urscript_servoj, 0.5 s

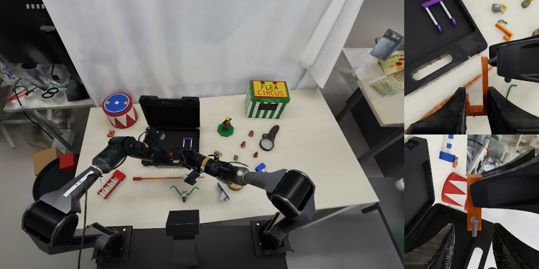R joints 42 94 -40 -14 -35 -97, 287 47 209, 55 79 -26, -9 36 93, 36. L joints -25 82 -59 -24 48 19, 272 93 202, 23 -43 -87, -56 -79 25, 20. Camera -112 -33 950, 54 -3 -84, -5 -100 0
servoj([0.7265, 1.6479, -0.6968, -0.2396, -0.6132, -1.6843]) # right
rq_move(163) # right
servoj([-0.4363, 1.4266, -1.0259, -0.4152, 0.8416, 0.3267]) # left
rq_move(203) # left

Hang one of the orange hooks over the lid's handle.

servoj([0.7357, 1.6900, -0.7366, -0.2130, -0.6153, -1.7060]) # right
rq_move(164) # right
rq_move(231) # left
